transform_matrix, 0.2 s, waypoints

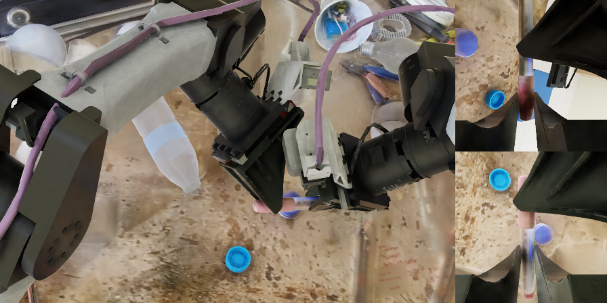R 271 -175 95, 2 67 -74, 99 11 13, 14. L 273 -125 98, -46 -68 -57, -59 -25 77, 16. Camera -12 8 703, 49 -12 -86, -6 -99 10
right matrix: -0.169 0.985 0.023 0.271 0.736 0.111 0.667 -0.175 0.655 0.130 -0.744 0.095; gripper: 0.014
left matrix: 0.666 -0.587 -0.460 0.273 -0.689 -0.247 -0.682 -0.125 0.286 0.771 -0.569 0.098; gripper: 0.016

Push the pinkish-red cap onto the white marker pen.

right matrix: -0.169 0.985 0.022 0.271 0.764 0.117 0.634 -0.182 0.622 0.124 -0.773 0.093; gripper: 0.000
left matrix: 0.665 -0.592 -0.456 0.274 -0.688 -0.249 -0.681 -0.123 0.290 0.767 -0.573 0.101; gripper: 0.000
